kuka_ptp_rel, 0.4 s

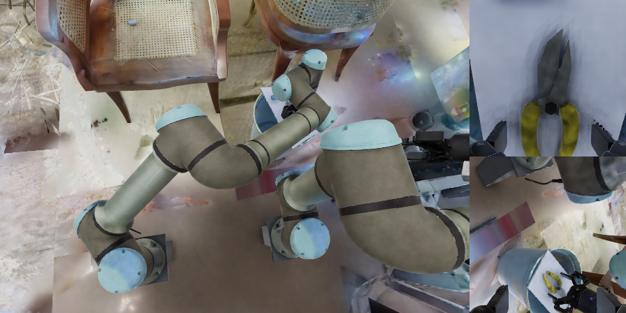R joints 0 -92 95 -58 -73 -67, 213 -576 656, 29 57 -77, 36 68 64, 87. L joints 30 -33 51 -104 -104 106, 464 -393 367, -24 -6 -97, 26 -97 0, 85. Camera 72 -2 1332, 26 -11 -96, -15 -99 7

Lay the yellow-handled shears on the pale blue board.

R: GRIP(87.6)
L: PTP_REL {A1 0.00, A2 -2.23, A3 -2.67, A4 4.88, A5 0.01, A6 0.00}
L: GRIP(83.9)
